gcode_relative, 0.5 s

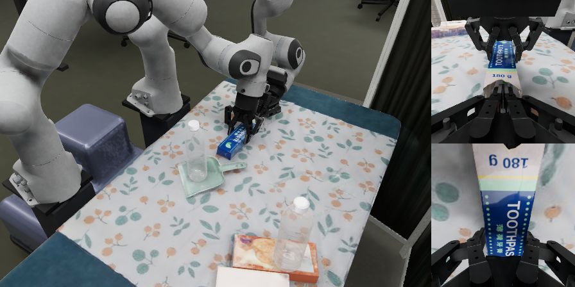R 348 223 29, 0 -34 -94, 100 -1 1, 51. L 350 343 26, 0 -93 -37, -100 1 -1, 1. Camera 783 -574 806, -41 62 -67, 83 55 0

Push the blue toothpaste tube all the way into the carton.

T1 G91 G1 X-0.4 Y-0.1 Z6.7 A2.5 B-0.7 C-0.5 S50.7
T2 G91 G1 X1.3 Y52.6 Z32.3 A0.0 B0.0 C0.2 S62.2
